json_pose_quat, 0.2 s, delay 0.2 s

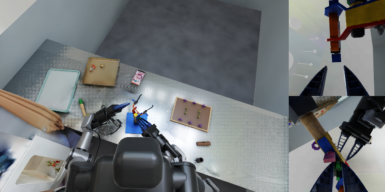R 341 -17 196, 73 68 0, -59 63 50, 15. L 429 64 240, 30 -86 42, 35 -31 -89, 32. Camera 30 -36 1193, 43 -1 -90, 1 -100 2
{"right": {"position": [0.341, -0.017, 0.196], "rotation": [0.568, -0.076, 0.703, 0.421], "gripper": 0.015}, "left": {"position": [0.429, 0.064, 0.240], "rotation": [0.236, -0.029, 0.539, -0.808], "gripper": 0.032}}

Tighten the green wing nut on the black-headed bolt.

{"right": {"position": [0.340, -0.017, 0.196], "rotation": [0.569, -0.075, 0.702, 0.422], "gripper": 0.027}, "left": {"rotation": [0.237, -0.030, 0.539, -0.808]}}
